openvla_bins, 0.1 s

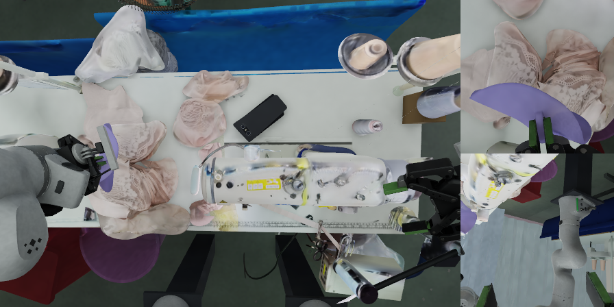R 293 102 482, -74 32 59, 54 81 23, 88. L -309 20 625, 7 -6 100, 42 91 2, 9. Camera 909, -6 6 -100

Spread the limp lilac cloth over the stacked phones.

128 128 128 128 128 128 255 133 124 128 127 128 124 0
